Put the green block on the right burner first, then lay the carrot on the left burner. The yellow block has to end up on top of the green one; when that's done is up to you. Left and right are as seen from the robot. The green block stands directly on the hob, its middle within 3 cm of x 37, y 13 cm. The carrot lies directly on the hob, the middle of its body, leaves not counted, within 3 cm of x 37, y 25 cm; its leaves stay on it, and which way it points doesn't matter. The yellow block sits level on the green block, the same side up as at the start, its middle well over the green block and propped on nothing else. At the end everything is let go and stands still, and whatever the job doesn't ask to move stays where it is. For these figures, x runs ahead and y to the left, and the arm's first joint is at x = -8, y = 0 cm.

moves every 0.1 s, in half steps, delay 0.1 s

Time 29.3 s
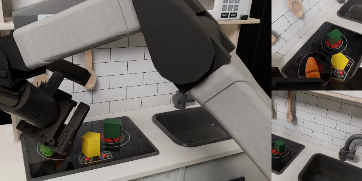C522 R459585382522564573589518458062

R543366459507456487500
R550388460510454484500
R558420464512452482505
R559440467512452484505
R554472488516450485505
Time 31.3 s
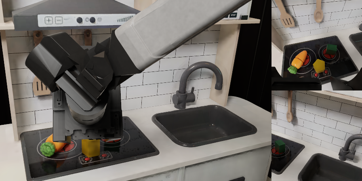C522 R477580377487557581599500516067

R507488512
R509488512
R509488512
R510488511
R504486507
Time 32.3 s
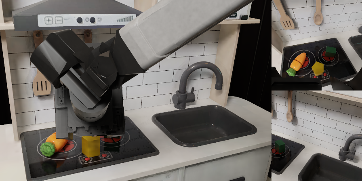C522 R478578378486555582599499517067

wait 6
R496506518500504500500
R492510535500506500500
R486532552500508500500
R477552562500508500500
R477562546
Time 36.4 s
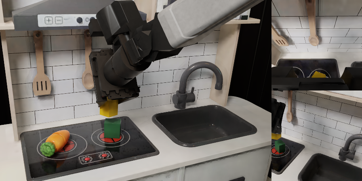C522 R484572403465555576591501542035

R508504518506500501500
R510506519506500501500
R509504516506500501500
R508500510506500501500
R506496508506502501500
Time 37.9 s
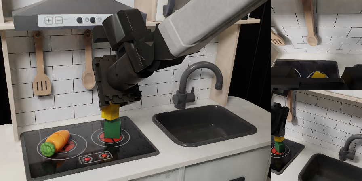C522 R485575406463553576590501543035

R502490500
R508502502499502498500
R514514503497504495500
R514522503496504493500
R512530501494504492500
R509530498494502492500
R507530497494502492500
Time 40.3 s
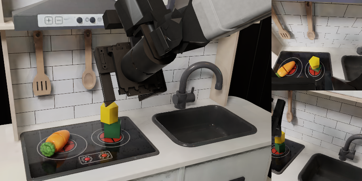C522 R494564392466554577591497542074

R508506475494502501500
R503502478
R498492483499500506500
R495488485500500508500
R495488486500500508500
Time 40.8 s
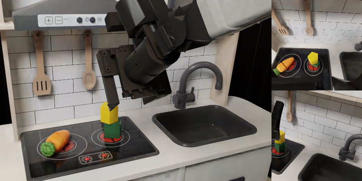C522 R496567390468558575591496541074

R496486493503500507500
R497490497
R498496500
hold
R498498501
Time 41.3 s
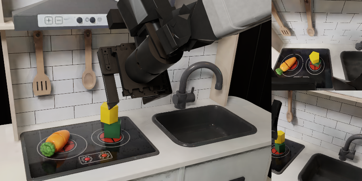C522 R495566388467557575591498541074

R497496503
R497498503
R497496503
R497496503
R497498503
R497498503
R497498503
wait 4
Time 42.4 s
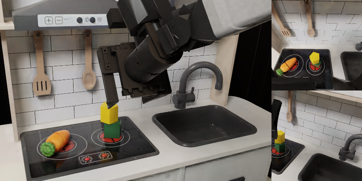C522 R495565389466556576591499541074

hold
hold
hold
hold
hold
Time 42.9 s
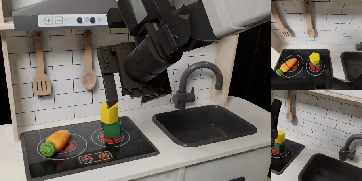C522 R495565389466556576591499541074

hold
hold
hold
hold
hold
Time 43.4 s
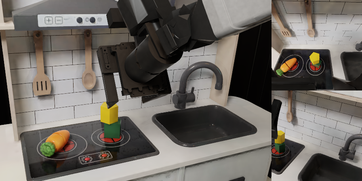C522 R495565389466556576591499541074

hold
hold
hold
hold
hold
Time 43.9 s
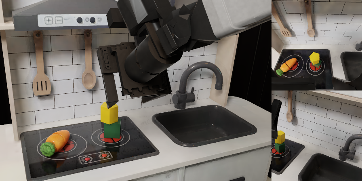C522 R495565389466556576591499541074

done
